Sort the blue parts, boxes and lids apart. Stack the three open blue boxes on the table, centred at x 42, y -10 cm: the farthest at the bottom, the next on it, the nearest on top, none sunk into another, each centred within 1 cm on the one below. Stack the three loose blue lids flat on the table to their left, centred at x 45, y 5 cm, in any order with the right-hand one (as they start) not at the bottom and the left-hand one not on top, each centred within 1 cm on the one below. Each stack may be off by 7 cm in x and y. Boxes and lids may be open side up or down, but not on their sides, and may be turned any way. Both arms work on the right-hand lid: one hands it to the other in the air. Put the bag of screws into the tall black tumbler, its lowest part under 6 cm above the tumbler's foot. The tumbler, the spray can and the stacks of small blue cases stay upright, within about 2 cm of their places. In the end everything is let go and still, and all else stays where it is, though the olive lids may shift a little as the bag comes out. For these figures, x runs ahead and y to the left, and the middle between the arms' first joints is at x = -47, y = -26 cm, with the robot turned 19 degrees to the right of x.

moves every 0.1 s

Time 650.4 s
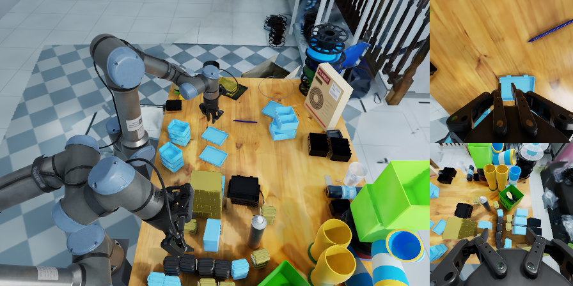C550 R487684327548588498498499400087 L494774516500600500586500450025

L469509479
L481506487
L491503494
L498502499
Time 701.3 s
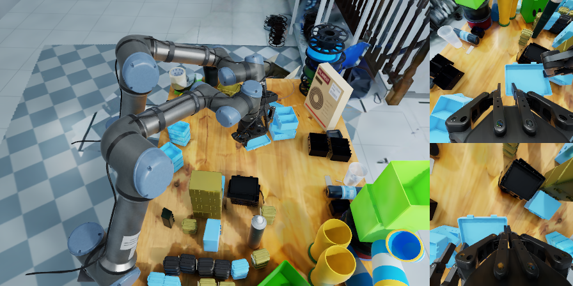C550 R532742451500600500409500459002 L556739470520587454409499459028

L499504500
L499503500
L499503500
L500503500
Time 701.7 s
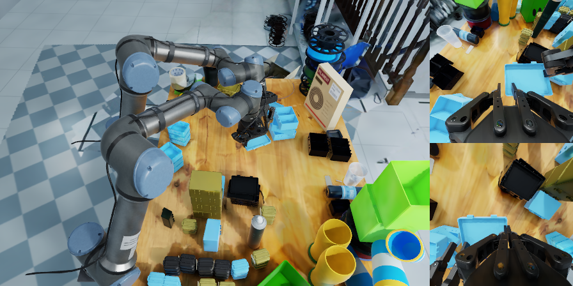C550 R532742451500600500409500459002 L556740470520587454409499459028

L500504500
L500505500
L500505500
L500504500
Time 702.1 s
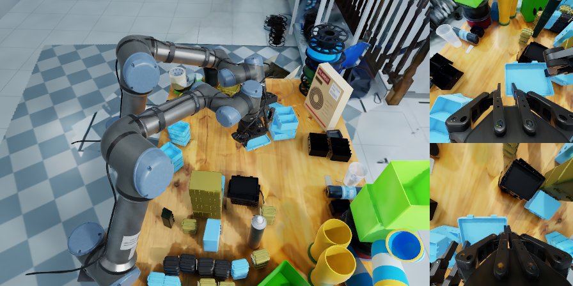C550 R532742451500600500409500459002 L556741470520587454409499459028

L500504500
L499504500
L499505500
L500503500
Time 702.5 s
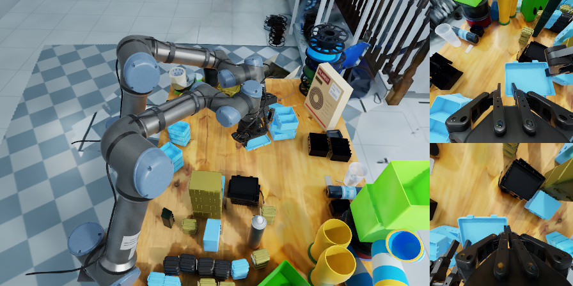C550 R532742451500600500409500459002 L556742470520587454409499459028

L500502500500500500483
L500501500500500500483
L500501500500500500484
hold
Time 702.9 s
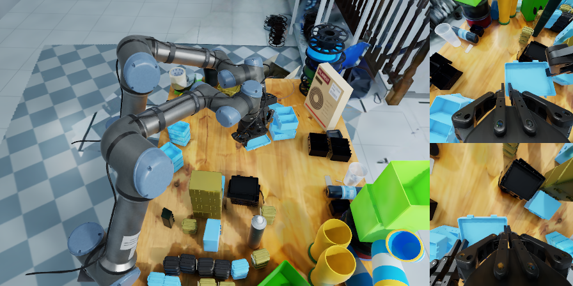C550 R532742451500600500409500459002 L556742470520587454409499459011

hold
hold
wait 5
L500500500500500500489
L500500500500500500489
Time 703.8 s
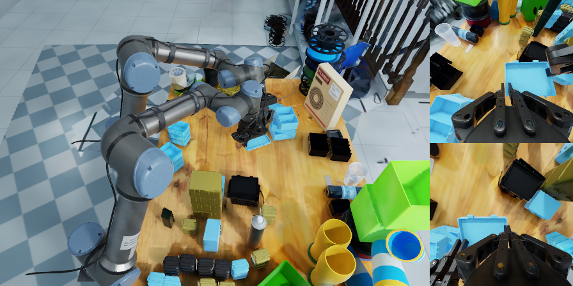C550 R532742451500600500409500459002 L556742470520587454409499459007

L500500500500500500489
hold
hold
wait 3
R500499500500500500523
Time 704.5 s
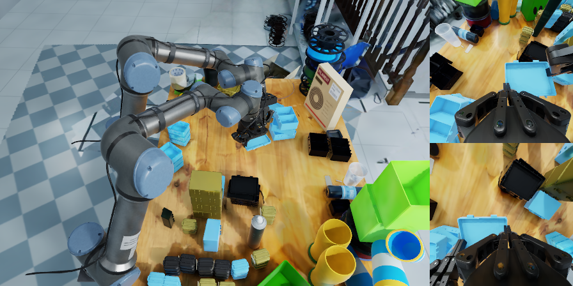C550 R532742451500600500409499459002 L556742470520587454409499459002

R500499500500500500523
R500498500500500500523
R500497500500500500511
R500491500
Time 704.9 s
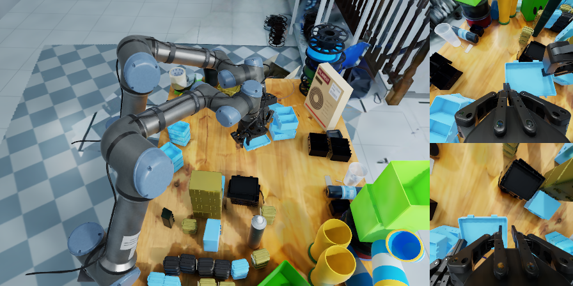C550 R532742451499600500409499459024 L556742470520587454409499459002

R500485500
R500484500
R497484498
R494485495
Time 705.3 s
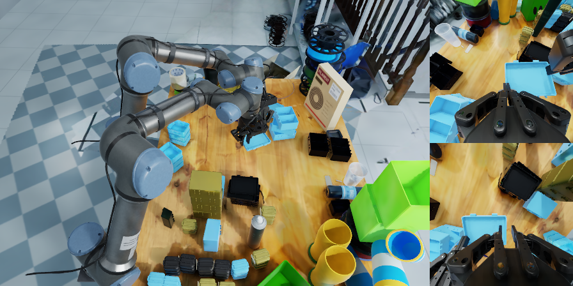C550 R532738451499600500409499459024 L556742470520587454409499459002

R492483493
R492485493
R492485494
R491485494
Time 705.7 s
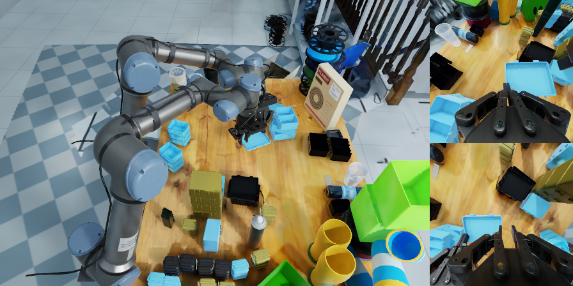C550 R530733449499600500409499459024 L556742470520587454409499459002

R491486494
R494491496
R497495498
R499498500
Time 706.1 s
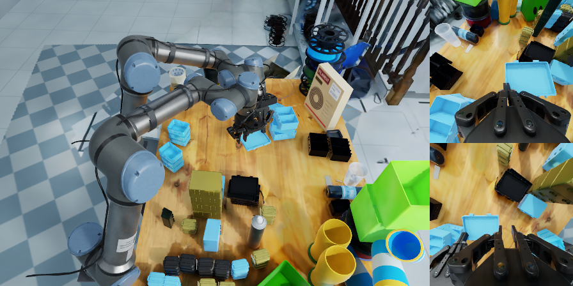C550 R528730447499600500409499459024 L556742470520587454409499459002

R499498500
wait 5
L507500512501497500498
L526499545501488500498
L550500594502475501498
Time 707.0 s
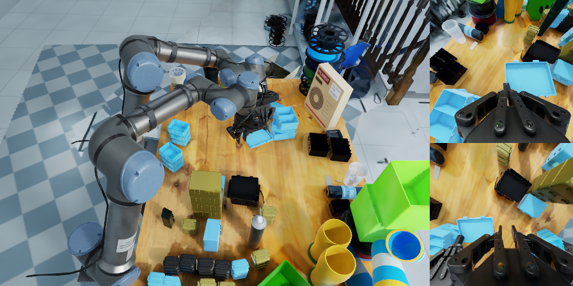C550 R528730447499600500409499459024 L561742479524587457413500452002

L563502640501464501498
L542503602501474501498
L536504617500471500498
L530507634500467499498
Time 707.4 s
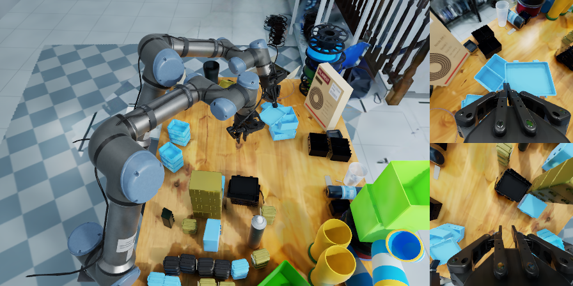C550 R528730447499600500409499459024 L578743522537587469437500423002

L526505622500471499498
L513507608500475499498
L506507596499478499498
L504507601499477499498
